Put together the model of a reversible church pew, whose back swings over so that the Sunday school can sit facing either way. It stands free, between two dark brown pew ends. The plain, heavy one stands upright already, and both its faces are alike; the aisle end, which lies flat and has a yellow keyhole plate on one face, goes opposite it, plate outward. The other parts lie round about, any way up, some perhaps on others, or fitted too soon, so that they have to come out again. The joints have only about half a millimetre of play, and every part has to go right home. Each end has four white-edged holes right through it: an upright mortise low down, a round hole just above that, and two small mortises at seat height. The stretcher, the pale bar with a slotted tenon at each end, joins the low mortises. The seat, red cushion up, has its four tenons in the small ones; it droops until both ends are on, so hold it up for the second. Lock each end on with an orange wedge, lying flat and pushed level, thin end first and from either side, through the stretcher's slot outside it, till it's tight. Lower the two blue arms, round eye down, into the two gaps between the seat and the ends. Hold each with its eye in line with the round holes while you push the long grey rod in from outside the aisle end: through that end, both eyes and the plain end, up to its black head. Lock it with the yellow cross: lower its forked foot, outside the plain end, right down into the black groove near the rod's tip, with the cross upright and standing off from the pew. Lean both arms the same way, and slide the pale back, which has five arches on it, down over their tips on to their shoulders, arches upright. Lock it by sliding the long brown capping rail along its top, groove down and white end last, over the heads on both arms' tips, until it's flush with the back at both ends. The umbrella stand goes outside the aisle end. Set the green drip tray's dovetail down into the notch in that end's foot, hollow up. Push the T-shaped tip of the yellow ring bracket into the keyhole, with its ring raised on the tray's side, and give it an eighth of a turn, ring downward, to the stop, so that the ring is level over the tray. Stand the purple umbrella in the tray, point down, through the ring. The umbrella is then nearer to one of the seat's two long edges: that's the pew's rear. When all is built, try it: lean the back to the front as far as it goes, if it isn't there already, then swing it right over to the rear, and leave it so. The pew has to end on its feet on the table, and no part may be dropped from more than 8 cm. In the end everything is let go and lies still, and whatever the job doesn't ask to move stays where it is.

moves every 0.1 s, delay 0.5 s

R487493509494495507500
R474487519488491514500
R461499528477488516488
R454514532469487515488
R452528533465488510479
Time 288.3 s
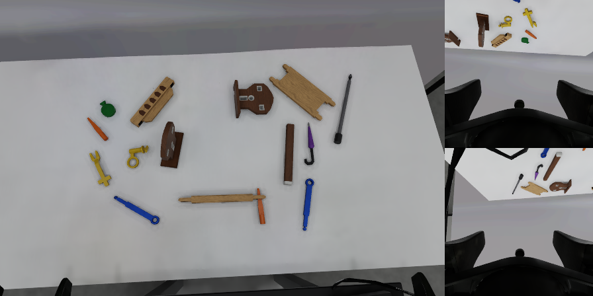C571 R586614240502546589400496504100 L429620237497554584400505493099

R452534532464490506484
R455538531465495502478
R459540532466497498485
R457544532469498497479
R455547531471499496485
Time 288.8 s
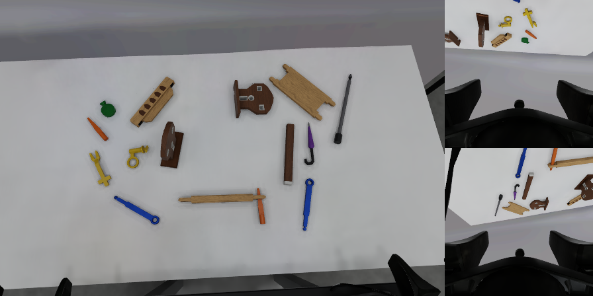C571 R571617249480572566402479493081 L429620237497554584400505493099

R455551531474499495481
R456553530477498493487
R457555529481496493494
R458558527484494492500
R461561524486494493500
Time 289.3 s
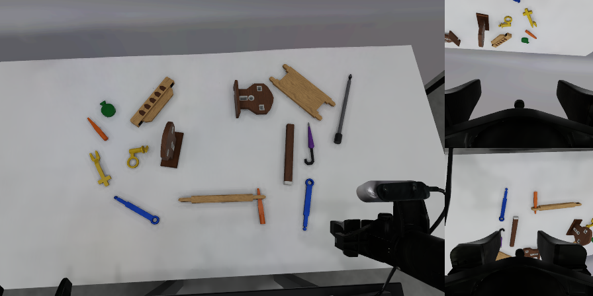C571 R553636261481596520402482498046 L429620237497554584400505493099

R464564521488494493500
R473560513489495493500
R481555506490496494500
R490535501494498496500
R495517500497499498500
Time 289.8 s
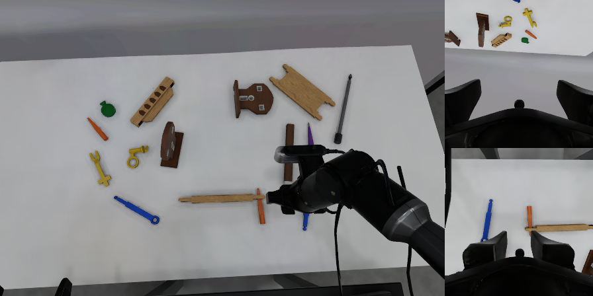C571 R535660273494599491400493495034 L429620237497554584400505493099

R498505500
R498501501
hold
hold
hold
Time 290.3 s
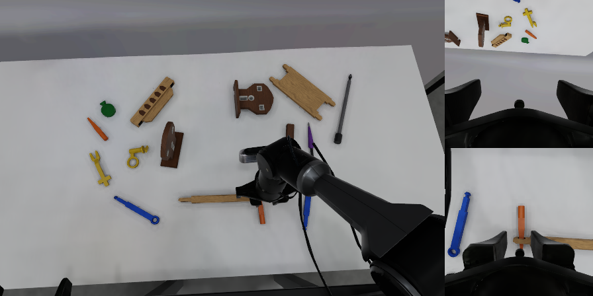C571 R528680275503598480401501490034 L429620237497554584400505493099

hold
hold
hold
hold
R499510497
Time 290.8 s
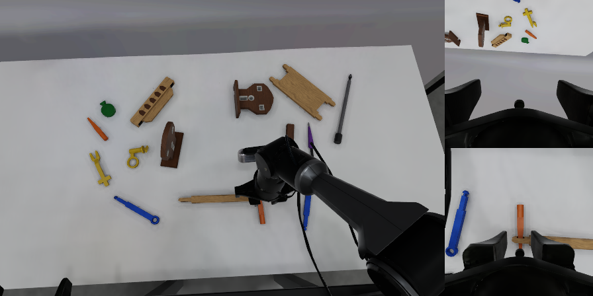C571 R528680276502598480401500490034 L429620237497554584400505493099

R499519495
R499518496
R499519495500501500500
R500517496
R500517495
R500515496
R501513496
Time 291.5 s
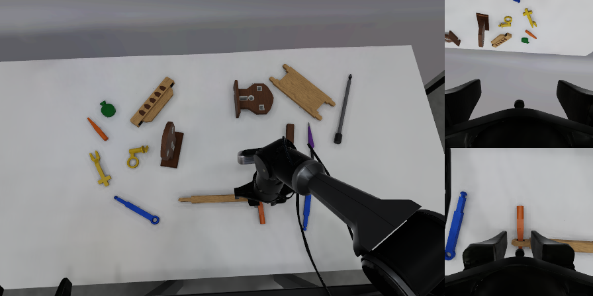C571 R527683275503598479401501490034 L429620237497554584400505493099

R501511497
R501511497
R501511497
R502510497
R502507497
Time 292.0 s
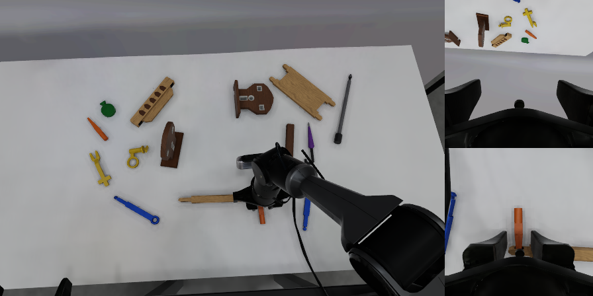C571 R527689274503598479400501491034 L429620237497554584400505493099

R501504497
R501502498
R501502498
R501502498500499500467
R501502498500499500467
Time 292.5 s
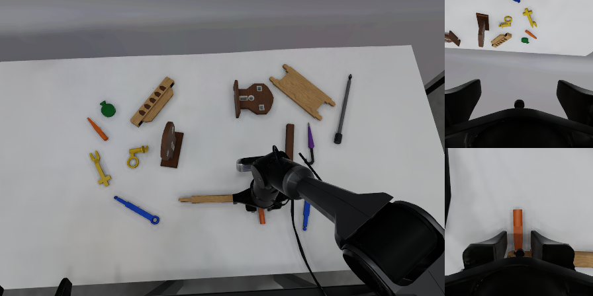C571 R527693273502598480400501492034 L429620237497554584400505493099

R501501499499500500482
R501501499499500500489
R501501499500500500489
R501501498500500500489
hold
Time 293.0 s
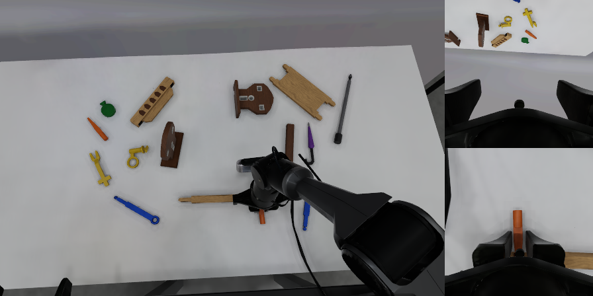C571 R527693273502598480400501492013 L429620237497554584400505493099

hold
hold
hold
hold
hold
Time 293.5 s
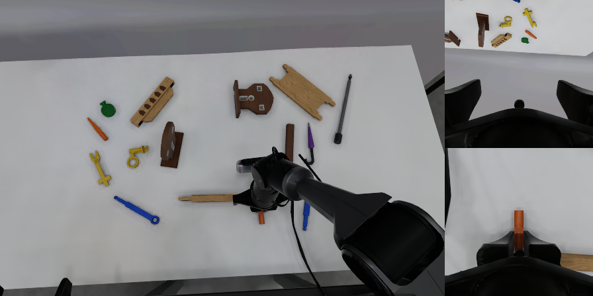C571 R527693273502598480400501491013 L429620237497554584400505493099

hold
hold
R501500495
R501500490
R502500486
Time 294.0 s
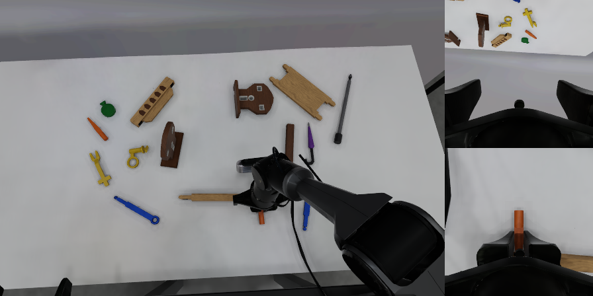C571 R527693273502598480400500491013 L429620237497554584400505493099

R501500485
R500500490
R501500490
R500500489
R500500488
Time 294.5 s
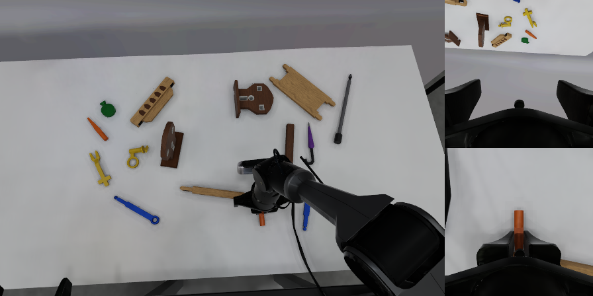C571 R527693271502598480400500492013 L429620237497554584400505493099

R500500488
R500500488
R500500488
R500500491
R500499493
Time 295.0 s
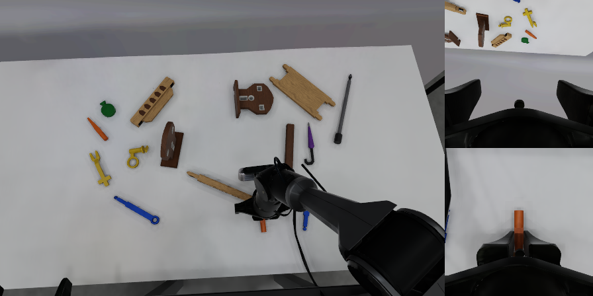C571 R528693267502598481400500491013 L429620237497554584400505493099

R500500495
R500500496
R500499497
R500499497
R500500497
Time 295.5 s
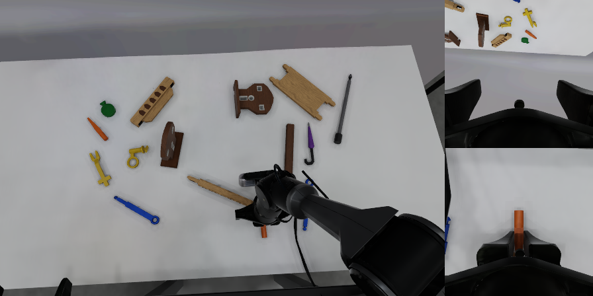C571 R528693264502598481400500491013 L429620237497554584400505493099

R500500497
R500499498
R500499498
hold
hold
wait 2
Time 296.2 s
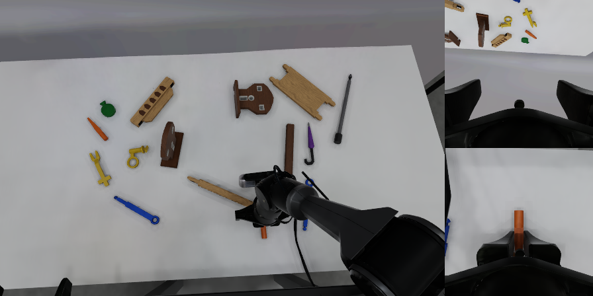C571 R528693264502598481400500492013 L429620237497554584400505493099

hold
hold
hold
hold
R500489501
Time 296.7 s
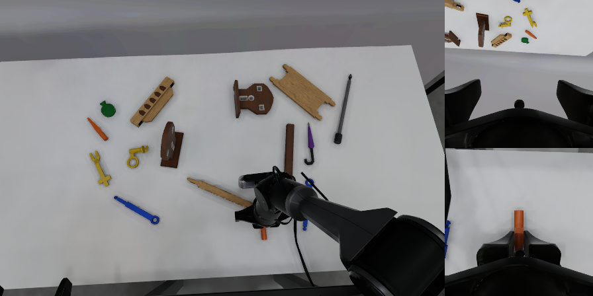C571 R528693263502598480400501492013 L429620237497554584400505493099

R500478501
R509473504500511503490
R517470510501522505490
R526481515499532505490
R530490517498536504490
R527504516496534502490
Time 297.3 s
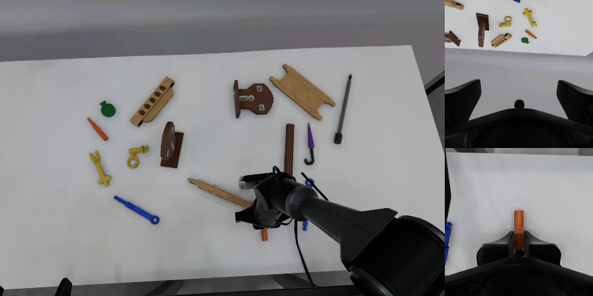C571 R529692261503597477400501491013 L429620237497554584400505493099

R522514516495532501490
R511512515498521501490
R505507513500511501490
R501502510502505501490
R499500510503503500490
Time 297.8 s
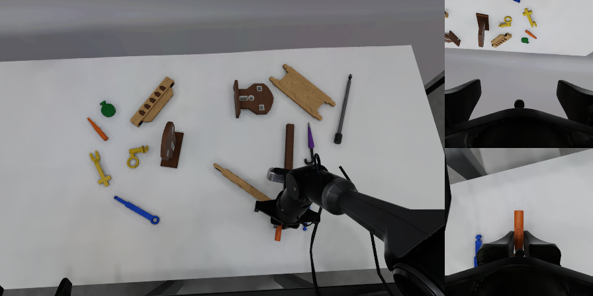C571 R540686262492595471404500528013 L429620237497554584400505493099

R499500510503502500490
R499500510503502500490
R499500509503501500490
R499500508503501500490
R500500506
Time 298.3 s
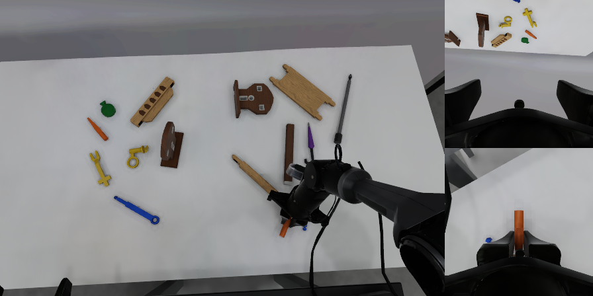C571 R543689264487594469410502544013 L429620237497554584400505493099

R500500503
hold
hold
hold
R500504500501499500490
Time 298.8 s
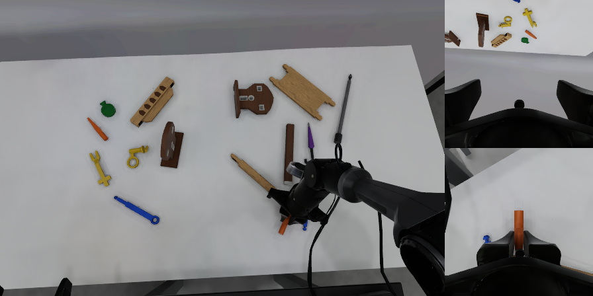C571 R543689265486595471411501545013 L429620237497554584400505493099

R500507500502499500490
R500509500
R500510497502499499490
R500508495
R500508495
R500508494
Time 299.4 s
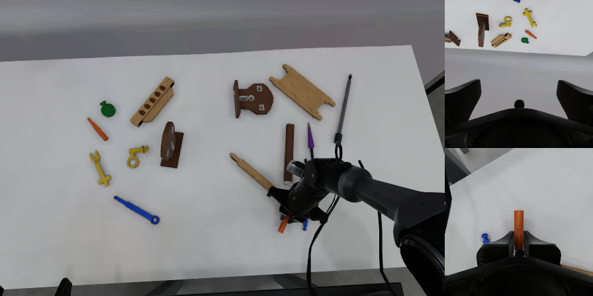C571 R543689267486595472411500546013 L429620237497554584400505493099

R499506494
R499504494
R500504494
R500504494
R500504494
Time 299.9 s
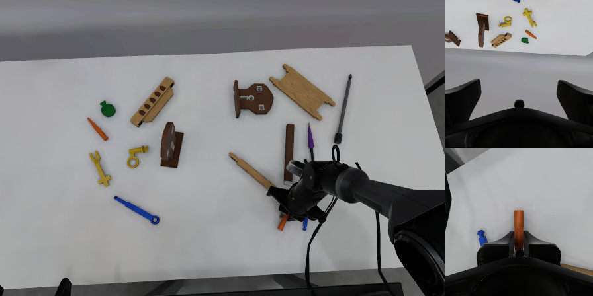C571 R543692268487596476411500546013 L429620237497554584400505493099

R500504494
R500504494
R500504494
R500503494
R500503494
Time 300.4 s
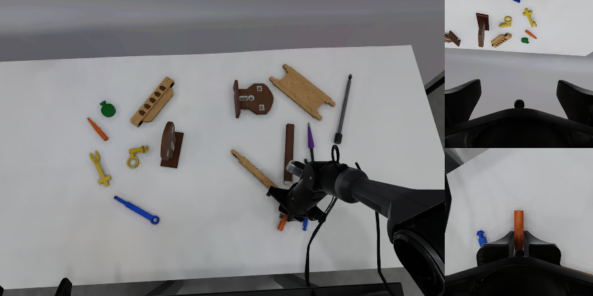C571 R543693268487596476411499546013 L429620237497554584400505493099

R500503494
R500503494
R500503494
R500503494
R500503494499499499518
R500503494499499499518
R500503495498499500513
R501501497
R501500496
R501500496
R501501496
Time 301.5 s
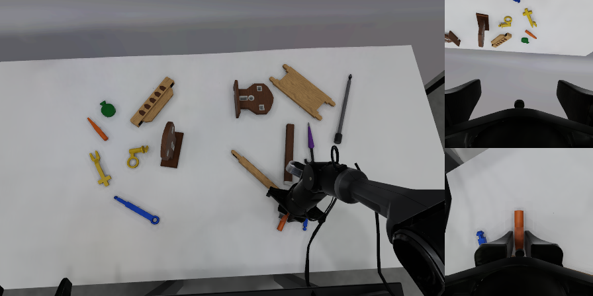C571 R543693267487596476411499546022 L429620237497554584400505493099

R501501497
R501500497
R501500498
hold
hold
hold
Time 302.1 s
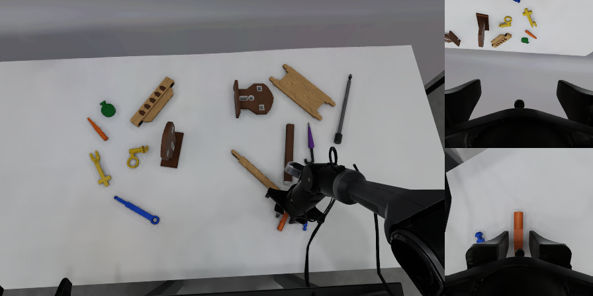C571 R543694267487596476411499545029 L429620237497554584400505493099

L513491508493505492500
L526481515486510483500
L539485523477512481500
L548495527470513482500
L550508527468511488489
L538508518477506493489
L537510521477501497494
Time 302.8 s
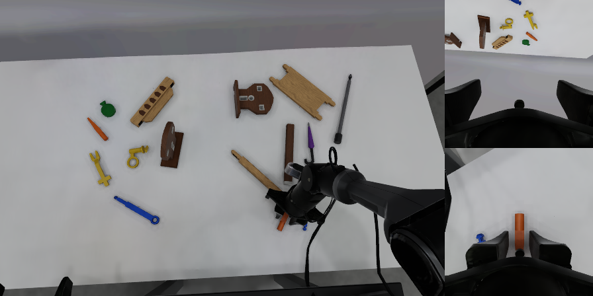C571 R543694266487596475411500545029 L430619238501558582400508495099

L541513529476498499488
L552519534472498500489
L559524535473495500484
L562528536475492500488
L562531536478489501484
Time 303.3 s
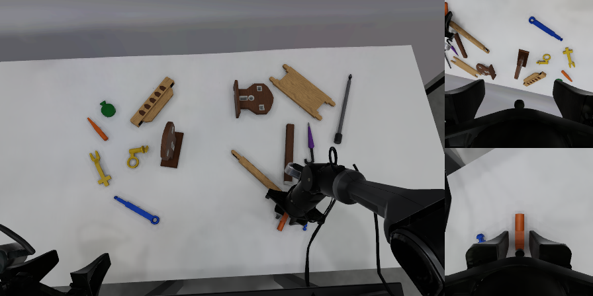C571 R543694266487596475411500545029 L448621248525583550404528502088

L562533536481487501489
L562534535485485500485
L561535534487484500489
L560537533489483500491
L560539533491482499500
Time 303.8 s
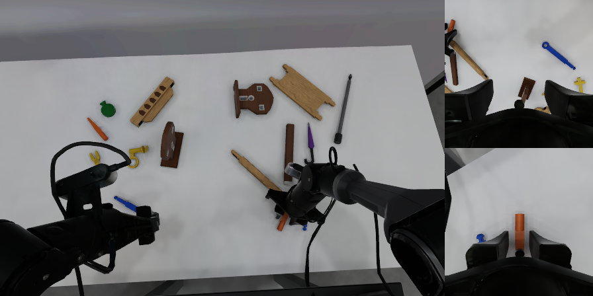C571 R543694266487596475411500545029 L468633263520597515404522485061

L558542531492481499500
L558543530493481498500
L556546529494480498500
L554548527494479497500
L545549519494480498500
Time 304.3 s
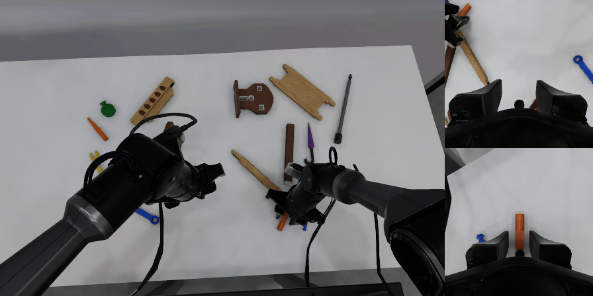C571 R543694266487596475411500545029 L489647277516599502408516464043

L536548512494481499500
L523531505495488499500
L514514501497493499500
L508502500499497499500
L506497499
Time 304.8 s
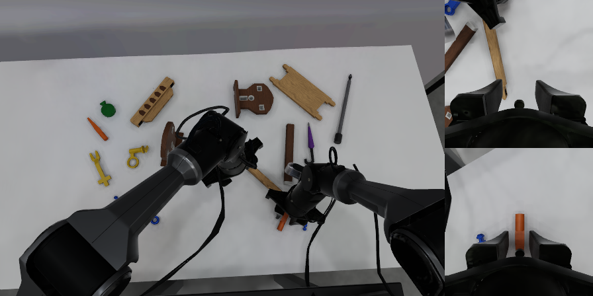C571 R543694266487596475411500545029 L510667291516599498421512439042

L505498498
L505499497
L504500498
L502501498
hold
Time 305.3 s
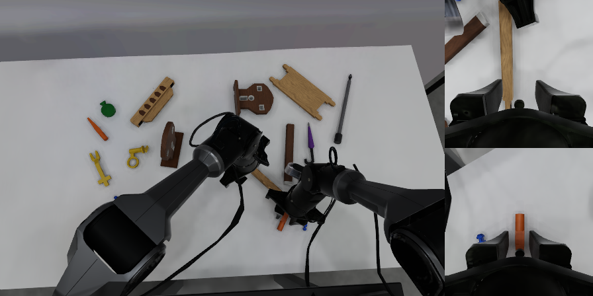C571 R543694266487596475411500545029 L517678294517599497431509429042

hold
hold
L505512503
L509521506
L509520505
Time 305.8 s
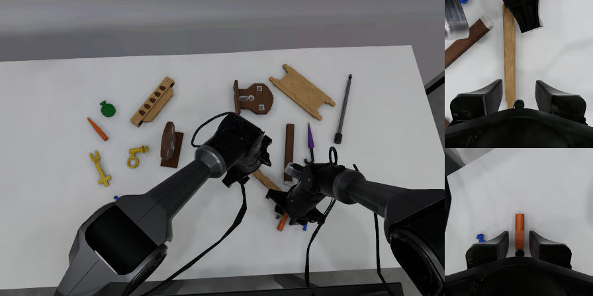C571 R543694266487596475411500545029 L518677293517598497431510428042

L507519504500500499500
L507516504
L507515505
L506513505
L505508504
L505506503
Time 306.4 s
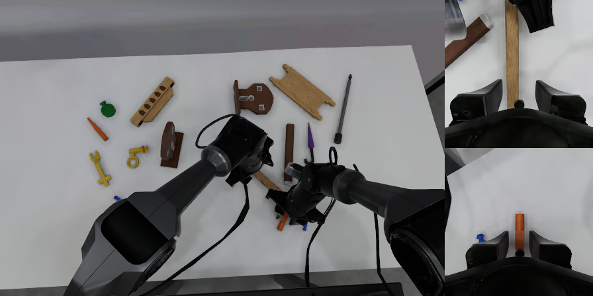C571 R543694266487596475411500545029 L520684294517599495431508428042

L505505503
L504506503
L504507503
L504508503
L504506503
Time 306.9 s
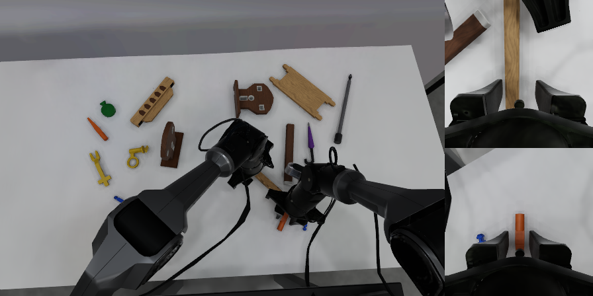C571 R543694266487596475411500545029 L521690295517598495431508428042

L503503503
L503500503
L503499503
L502499502
L502499502501500499465
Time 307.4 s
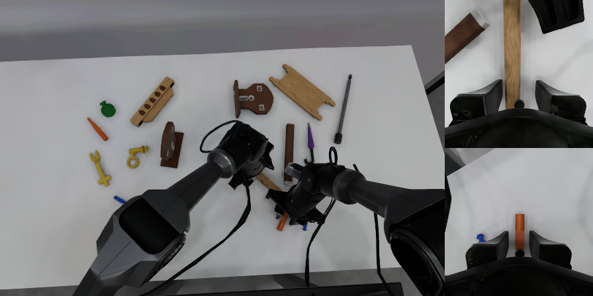C571 R543694266487596475411500545029 L522693295517598495431508428042

L502499502501500499465
L501499501501500499480
L500500500500500500490
L500500500500500500491
L499500499500500500491
hold
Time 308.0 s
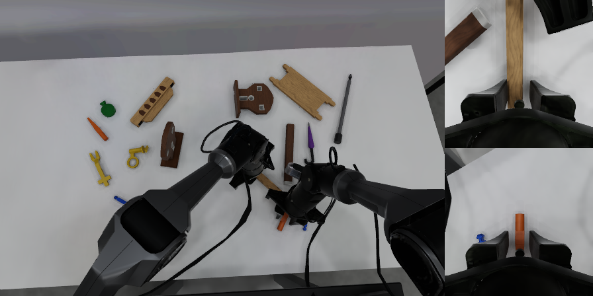C571 R543694266487596475411500545029 L522693295518598496431509428018

hold
hold
hold
R499500500
hold
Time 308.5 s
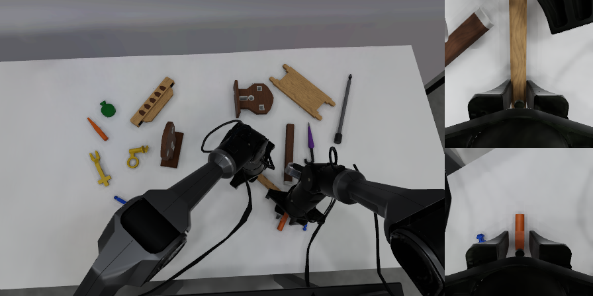C571 R543694266487596475411500545029 L523693296518598496431510428018

R499500500500500500471
R499500500500500500471
R498500502501500500485
R497500502501500500488
R497500502501500500488
R498500502501499500488
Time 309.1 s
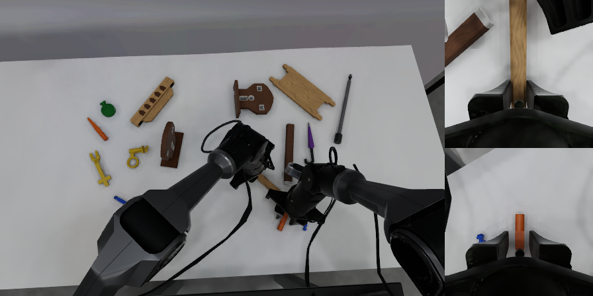C571 R543694266487596474411500545022 L523693296518598496432510428018

R496499498
R493499493
R491499488
R491498485
R491498486
R500500500500500500490
R500500500
hold
